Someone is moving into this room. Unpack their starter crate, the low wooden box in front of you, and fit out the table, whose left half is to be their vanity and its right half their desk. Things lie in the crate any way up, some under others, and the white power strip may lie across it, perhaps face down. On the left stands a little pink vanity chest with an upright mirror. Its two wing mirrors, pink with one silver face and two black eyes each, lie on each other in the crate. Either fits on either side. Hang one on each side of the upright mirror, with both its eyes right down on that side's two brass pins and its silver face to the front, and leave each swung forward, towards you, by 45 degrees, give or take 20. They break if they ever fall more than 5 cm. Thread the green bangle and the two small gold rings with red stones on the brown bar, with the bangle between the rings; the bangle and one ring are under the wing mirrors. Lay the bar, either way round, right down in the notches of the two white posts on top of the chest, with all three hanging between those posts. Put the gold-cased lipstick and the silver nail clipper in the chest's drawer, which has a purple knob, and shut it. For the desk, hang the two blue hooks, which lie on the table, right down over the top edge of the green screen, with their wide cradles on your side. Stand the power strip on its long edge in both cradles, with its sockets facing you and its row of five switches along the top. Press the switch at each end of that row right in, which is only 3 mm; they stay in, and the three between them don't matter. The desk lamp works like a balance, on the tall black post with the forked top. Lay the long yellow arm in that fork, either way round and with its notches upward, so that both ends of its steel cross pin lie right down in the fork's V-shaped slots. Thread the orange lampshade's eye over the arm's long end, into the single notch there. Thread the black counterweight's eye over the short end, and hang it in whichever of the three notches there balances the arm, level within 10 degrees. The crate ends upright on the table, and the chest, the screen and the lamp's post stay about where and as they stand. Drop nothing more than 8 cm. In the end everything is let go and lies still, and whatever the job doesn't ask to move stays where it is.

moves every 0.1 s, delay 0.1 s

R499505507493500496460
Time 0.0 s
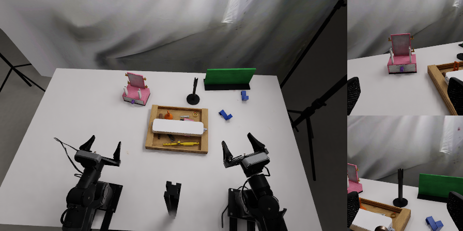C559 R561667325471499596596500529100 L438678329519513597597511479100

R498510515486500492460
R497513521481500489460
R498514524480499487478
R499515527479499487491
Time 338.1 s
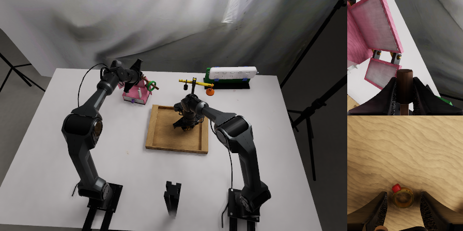C559 R522729367500600499593500537037 L463681414529571564547431555017

R500502500
R500502500
R500502500
hold
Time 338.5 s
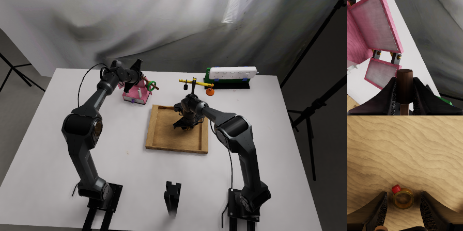C559 R522730367500600500593500537037 L463681414529571564547431555017

hold
hold
R500501500500499500463
R500501500500499500463
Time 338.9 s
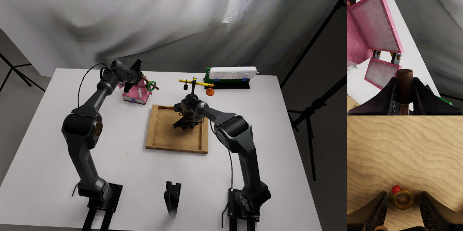C559 R522730367500600500593500538030 L463681414529571564547431555017

R499501500500500500478
R499501499499500500478
R499501499499500500478
R500478499500500501490
R500455498501500502490
R494448501507501506490
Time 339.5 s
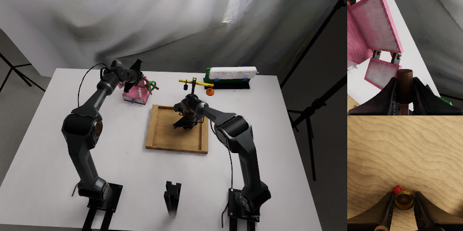C559 R522728367500600500592500539023 L463681414529571564547431555017

R488448504513503511490
R482459507517504514490
R478468508518505516490
R473471509519504518490
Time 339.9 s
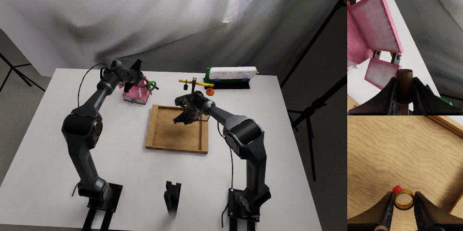C559 R520715369491599513593503537023 L463681414529571564547431555017

R471471510519504518490
R470469511520504519490
R470468511519504519490
R471467512519503520490
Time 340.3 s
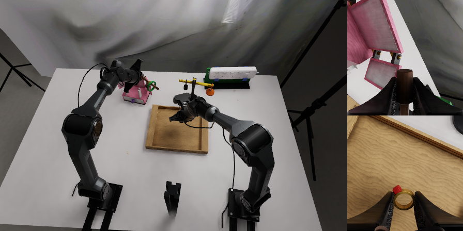C559 R512709372476591534593512535023 L463681414529571564547431555017

R473467513519502520490
R474466513519502520490
R475465512519501521490
R476463512518500521490
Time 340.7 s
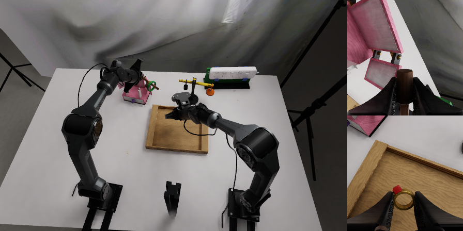C559 R505702376461576552591523535023 L463681414529571564547431555017

R477462512518499522490
R478461513517499522490
R479460513516499524490
R481461513516497523490
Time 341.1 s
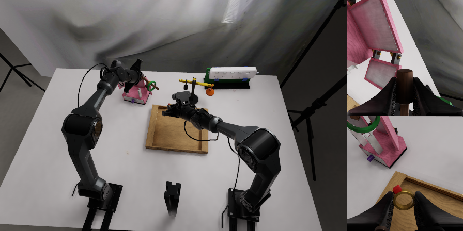C559 R498694380447556564585534540023 L463681414529571564547431555017

R483463513516496523490
R486468514515496522490
R486471514514496522490
R489476512511496518490
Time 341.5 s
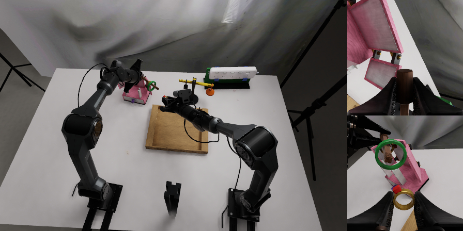C559 R492685384434530569574545550023 L463681414529571564547431555017

R491481510508497514490
R493484509507498511490
R493484509507498509490
R493484509507498509490
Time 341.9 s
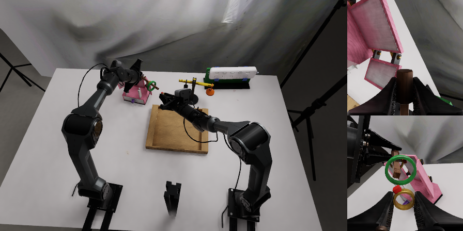C559 R490682387429515569566551556023 L463681414529571564547431555017

R494484508506498509490
R496486506504499506490
R498487504503500504490
R499488503502500503490
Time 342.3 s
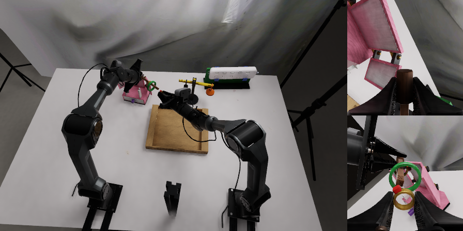C559 R488681389428508568562552559023 L463681414529571564547431555017

R499489503502500502490
R500489503502500502490
R500489503502500502490
R500491503
R500493502
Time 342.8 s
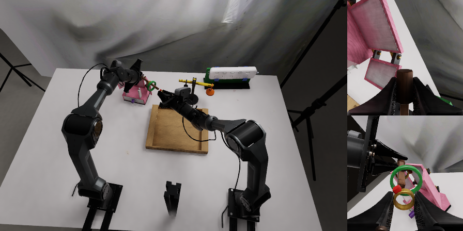C559 R488680389428507569561552560023 L463681414529571564547431555017

R500495501
R500497500
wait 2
R496498502
R492497504
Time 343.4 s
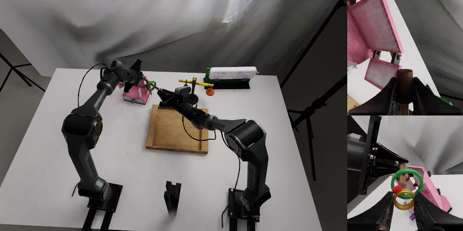C559 R488678390427505569561552560023 L463681414529571564547431555017

R493498503
R495504502
R497510500497500498490
R497511499497500498490
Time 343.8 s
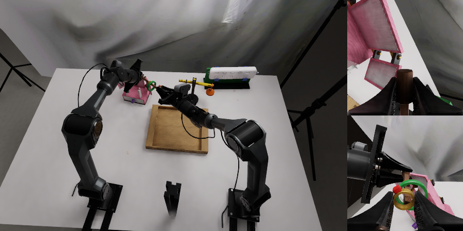C559 R487675391427502569560552561023 L463681414529571564547431555017

R498511499497500498490
R498510499
R498509499
R496506500
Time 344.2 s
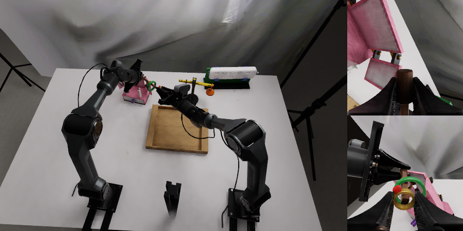C559 R487676391428504569560552560023 L463681414529571564547431555017

R495503502
R495500503
R495499504
R494499505
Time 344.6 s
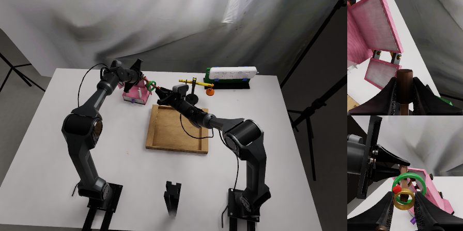C559 R485678392427506568561552560023 L463681414529571564547431555017

R493499506
R494500505
R497500503
R499499502
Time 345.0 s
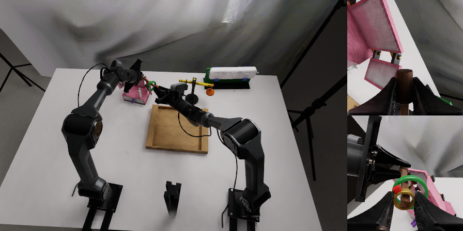C559 R483678394427506568561552560023 L463681414529571564547431555017

hold
hold
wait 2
R495501505
R489502510
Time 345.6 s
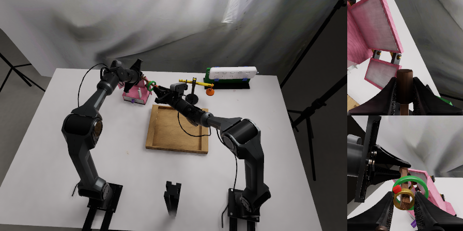C559 R483678394427506568561552560023 L463681414529571564547431555017

R487503512
R487503511
R492502507
R497501504
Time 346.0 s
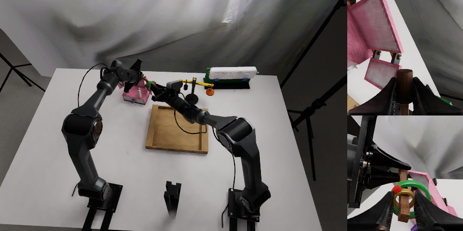C559 R479679398427506568561552561023 L463681414529571564547431555017

hold
hold
R500499500500500501514
R500499500500500501514
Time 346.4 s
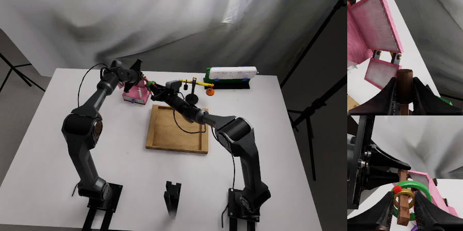C559 R479679398427506568561552560024 L463681414529571564547431555017

R500499500500500501511
hold
hold
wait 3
R509499494
